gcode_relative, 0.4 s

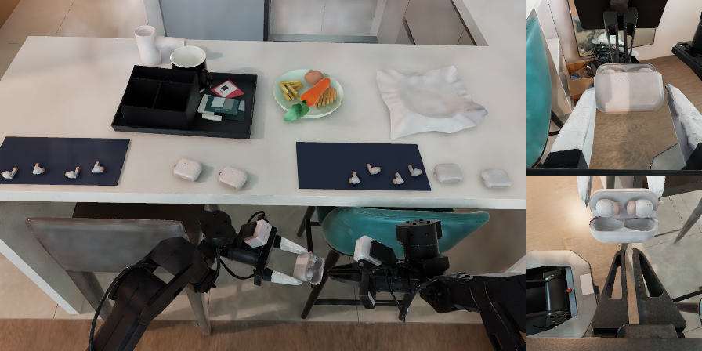R 340 -124 10, 19 86 -47, 98 -21 0, 9. L 354 -55 10, -22 -97 -2, -97 22 0, 60. Camera 5 15 751, 61 2 -79, 6 -100 2

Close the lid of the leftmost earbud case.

T1 G91 G1 X-0.6 Y-0.2 Z-7.5 A0.0 B0.0 C0.0 S8.9
T2 G91 G1 X0.0 Y0.0 Z0.0 A0.0 B0.0 C0.0 S19.5
